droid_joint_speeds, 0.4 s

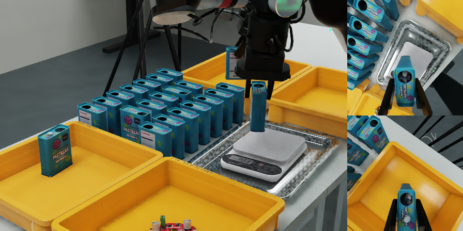R joints -61 -63 46 -54 -94 53 -128, 492 -360 128, 42 32 -85, 61 -79 0, 34. L joints -90 37 -87 -127 51 81 29, 206 -3 170, 21 -31 -93, -83 -56 0, 34. Camera -419 1098 668, 57 -71 -41, -78 -62 0

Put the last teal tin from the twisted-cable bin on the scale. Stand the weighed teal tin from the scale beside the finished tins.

[0.00, -0.37, -0.02, -0.60, 0.02, 0.13, 0.42, 0.50, -0.10, 0.45, 0.33, -0.03, 0.39, 0.05, -0.07, 0.54]
